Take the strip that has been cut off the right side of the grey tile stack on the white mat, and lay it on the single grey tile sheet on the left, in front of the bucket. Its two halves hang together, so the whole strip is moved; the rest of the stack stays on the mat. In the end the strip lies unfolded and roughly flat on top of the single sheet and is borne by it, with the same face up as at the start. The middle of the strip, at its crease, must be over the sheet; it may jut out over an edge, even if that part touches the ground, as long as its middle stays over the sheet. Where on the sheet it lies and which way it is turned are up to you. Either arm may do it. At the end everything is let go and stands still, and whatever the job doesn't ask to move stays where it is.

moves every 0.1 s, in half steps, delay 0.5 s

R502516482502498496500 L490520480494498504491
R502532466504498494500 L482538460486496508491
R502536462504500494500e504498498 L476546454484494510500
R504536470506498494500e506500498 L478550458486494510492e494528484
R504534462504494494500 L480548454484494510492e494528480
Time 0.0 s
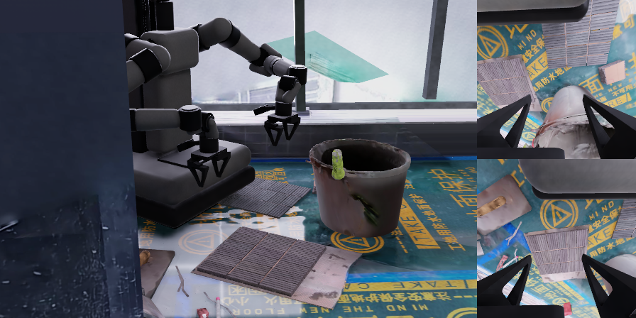C520 R476663648500600499554500584089e394605636 L535654713497600498557504582089e517596794

R504532458504498494500 L484540458486494508500
R508530468506498490500 L486538452486492508492
R508536466506496490500 L478550452486492510492
R504538470506498494500 L478546456486494510500
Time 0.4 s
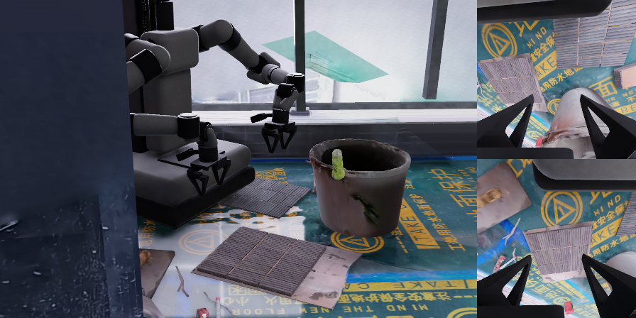C520 R477669641505600503552495585089e394608637 L530662704491599487554515583076e515604791

R506538474506498494500e520528514 L478546458486494510492
R508538470506498492500e524534518 L482550456484494510492
R506536468506498494500 L478548460486496510500
R510536474506498492500 L476552462488496510493
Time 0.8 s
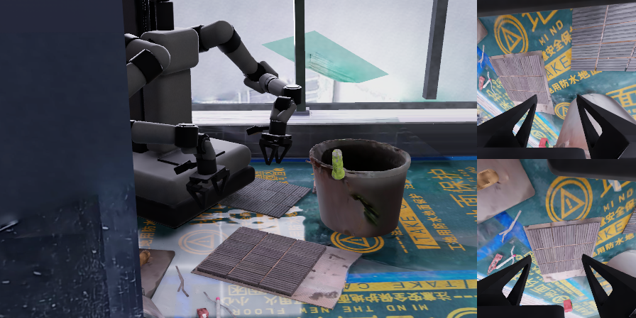C520 R478674631510599503550492586089e397612639 L527669696488597479552525582066e513610788

R512542480506498490500e516510506 L478554460486496508493
R510538480506498492500e500466472 L480552464488496508500
R500540470502496496500 L478554466488496510494
R498534452498498496500 L482554466488496510494
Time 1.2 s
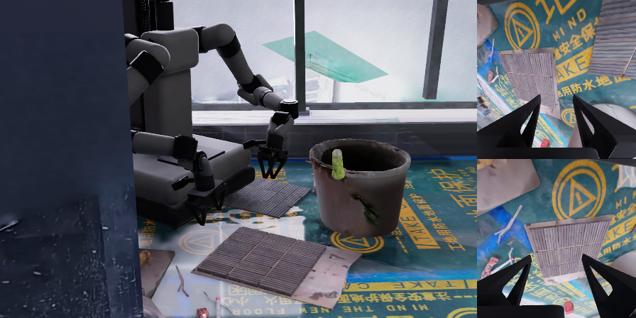C520 R478683624513599507548488587089e401619643 L523678687483593468547536581055e508621782

R502528460500498496500e520456468 L480552472490496508500
R502518480e514462474 L486532484494498506500
R502510478 L490526486496498506493
R504510476498500496500 L494528488496498504493
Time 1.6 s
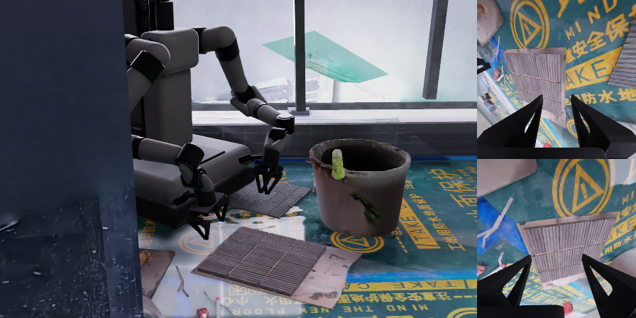C520 R480692621518597513546480587089e405621643 L519688678480589459543546578047e502629776

R502518484500498496500 L494528488496498504500
R504518498e518476488 L492522490
R506514500e520472484 L492520494498498504500
R508500488 L496516494
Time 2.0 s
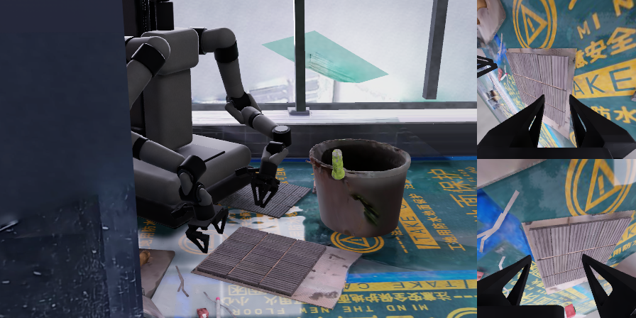C520 R480698615519597513545479587089e408614638 L515696673477585453539552576040e498633770

R508496478498500494500 L496516498498500502500
R502504494 L496516498
R500508498e516480492 L496514498498498504500
R500510500e520476490 L496514496
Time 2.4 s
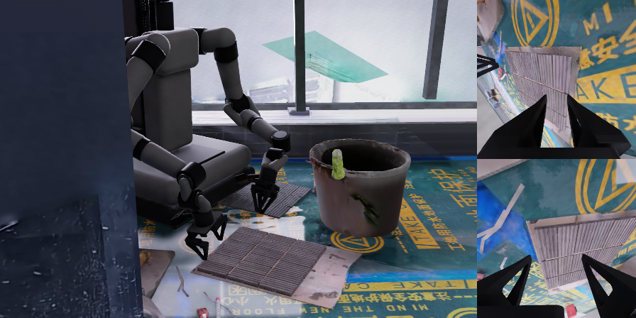C520 R479703613520597514544478587089e411611637 L515700670476583450538555574035e497634767

R504502494 L498514498
R510492488 L502510500
R508496500 L500506502
R506500504 L502504502
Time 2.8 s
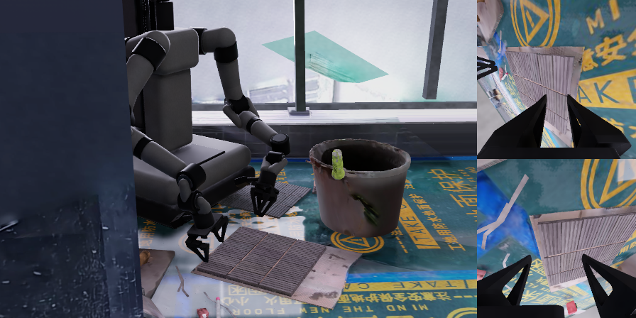C520 R480703610522597513544479587089e413609635 L514702669475582449537557573035e496635765

R504500504 L502504502
R502502504 L502504502
L502504504
L502504502
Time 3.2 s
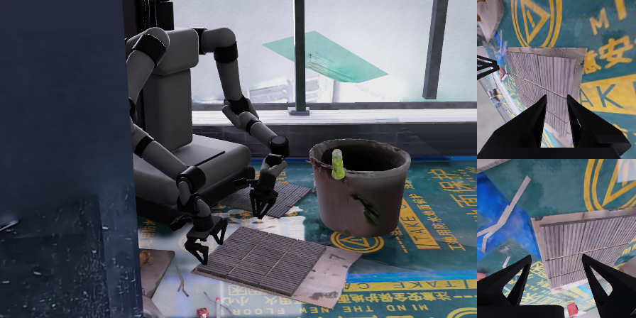C520 R480704609522597513544479587089e415606634 L514704668475582448537558573035e496635764

hold
hold
hold
hold
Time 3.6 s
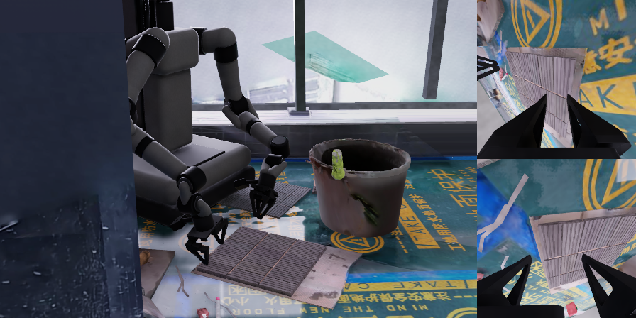C520 R480704610522597513544478587089e415606634 L513704668474582448536558573035e496635764

R502516504 L498518500
R502532506502500500500 L498534498
R504544512 L496544500
R504544516504500500500e544506510 L494538494
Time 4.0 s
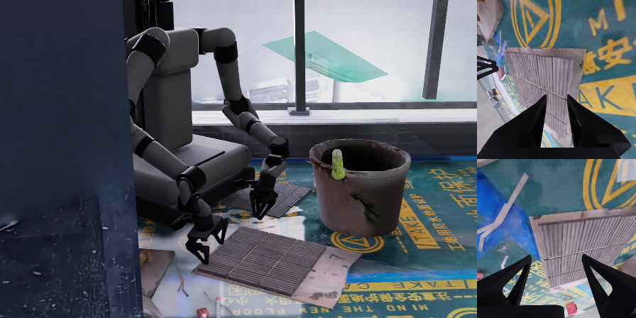C520 R480704609523597513543478587089e416607635 L513704668474582449536557573035e496635764

R506534514e542496504 L500524492
R508516502 L500516492
R518500494 L500508490
R512506506 L496504488
R508506514e518488498 L494500484
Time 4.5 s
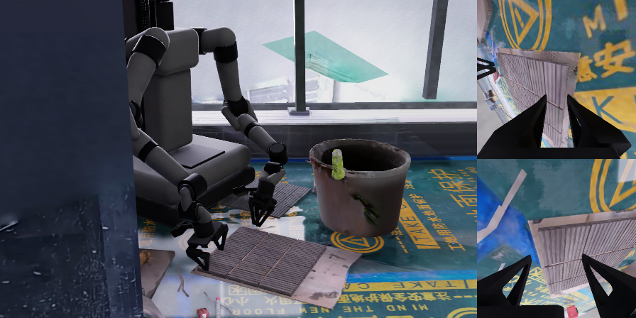C520 R480710610522597514543478587089e419609636 L513712669474582449535557574035e495635761

R508504518e516482496 L492500486
R510500514 L494500490
R508500512 L494498490
R508500514 L494498490
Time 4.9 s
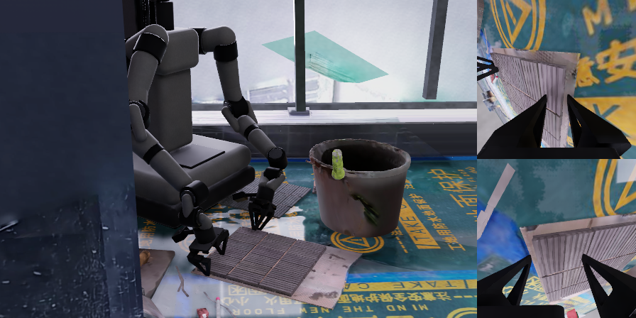C520 R481714612523596515543477587089e425609637 L512716667475582448535558574035e495635758

R510500518 L496498490
R508500516 L494498490
R510500520e512492500 L494498490
R512500522e512492500 L496498490
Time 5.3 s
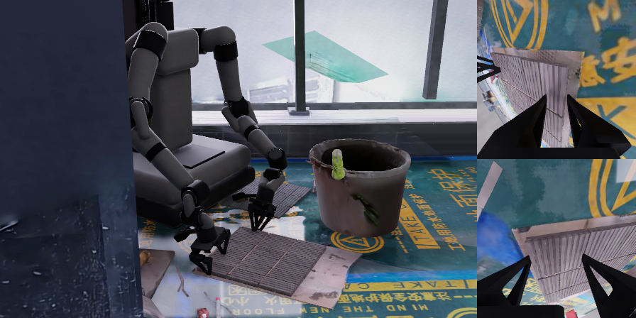C520 R482715614523596514543477587089e426607637 L512716666474582449536557574035e496635757

R516500526 L496498490
R518500528 L496498490
R516500528506498498500 L496498490
R516500528506498498500 L496498490
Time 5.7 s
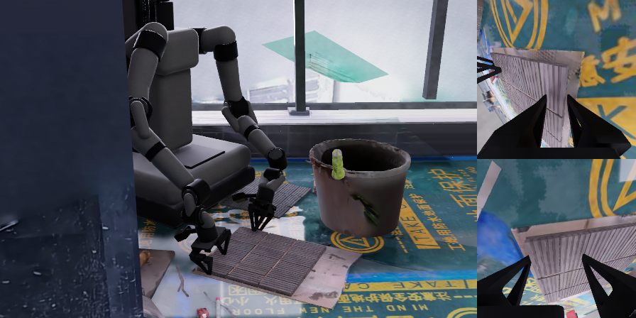C520 R482715614522597512544479588090e426607636 L512716666474582449536557574035e496635757

R516498528506498498500 L496498490
R516498528506498496500 L494498490
R518498528508498496500 L496498490
R516500526508498496500 L496498490
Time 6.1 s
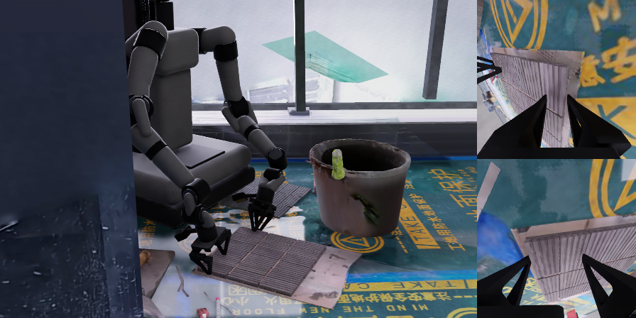C520 R482715614522597511544480587090e426605636 L512716666474582449536557574035e496635757

R516500526508498498500 L496498490
R516500526508498498500 L496498490
R516500526506498496500 L496498490
R516500526506498496500 L496498490
R516500526506498496500 L496498490
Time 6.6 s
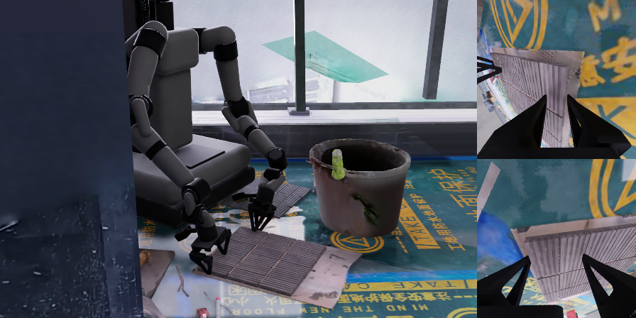C520 R482715614522597511544480588090e426605636 L512716666474582449536557574035e496635757

R516500526506498498500 L496498490
R516500526506498498500 L496498490
R518500526 L496498490
R518500524502498498500 L496498490
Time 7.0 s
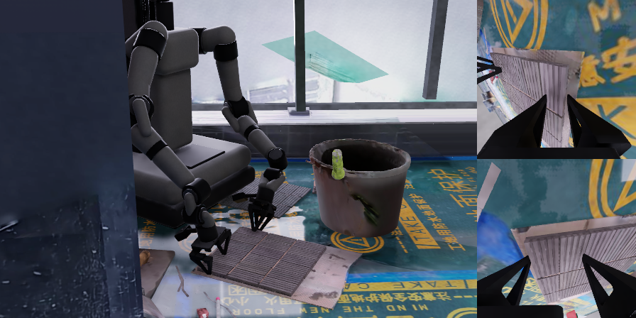C520 R482715614521597511544480588090e427605636 L512716666474582449536557574035e496635757

R518498524500498500500 L496498490
R518496526498498502500 L496498490
R518492524496500502500 L496498490
R516490526494498502500 L494498490
R516488526494498504500 L496498490
R516488526492498504500 L496496490
R518488528492498504500 L496498490
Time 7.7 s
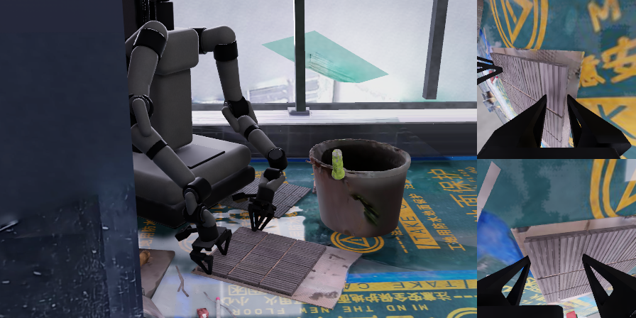C520 R482715614519598507544485588090e426605636 L512716666474582449536557574035e496635757

R518490526492498504500 L496496490
R518490528490498504500 L496496490
R520488528490498504500 L498496490
R520490528490498504500 L496496490
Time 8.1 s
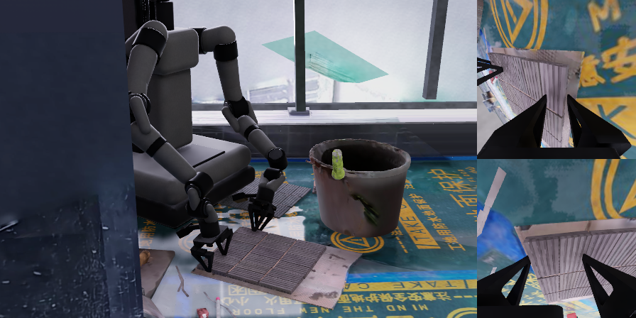C520 R482714614515599499545494589091e424603635 L512716666474582449536557574035e496635757

R520490528490498506500 L496496490
R520490530490498506500 L498496490
R522492530490498504500 L498496490
R522492530488498504500 L496496490
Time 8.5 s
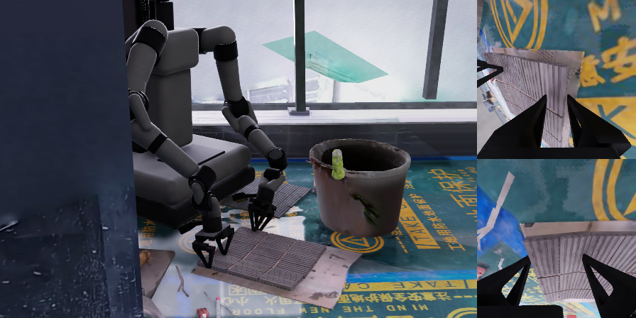C520 R482712615509599488545507589091e423601634 L512716666474582449536557574035e496635757

R520494530488498506500 L496498490
R522494530488498506500 L496496490
R522494530488498504500 L496496490
R520494532490498504500 L496496490
